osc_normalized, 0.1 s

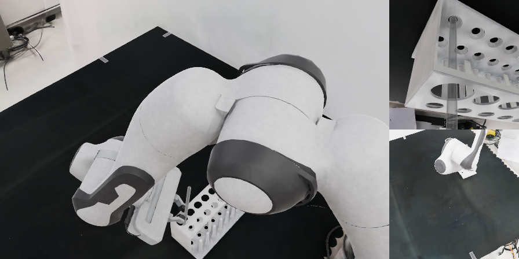R 413 85 125, -71 -43 -56, 52 -86 0, 17. Camera 97 376 907, 46 -49 -74, -73 -69 0

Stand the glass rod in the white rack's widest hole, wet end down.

[0.000, 0.000, 0.000, 0.000, 0.000, 0.000, -0.29]
